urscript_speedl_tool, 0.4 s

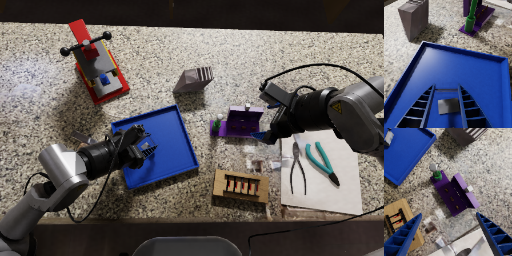R 245 690 279, -36 90 24, 55 -1 84, 97. L -83 797 246, 65 60 47, 58 0 -81, 39. Camera 848, 5 94 35, 100 -6 0

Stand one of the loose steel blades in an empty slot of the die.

speedl(in_tool([-0.001, 0.000, 0.000, 0.00, 0.00, 0.00]), a=5) # right
rq_move(10) # right
speedl(in_tool([0.009, 0.000, -0.006, 0.00, 0.00, 0.00]), a=5) # left
rq_move(169) # left
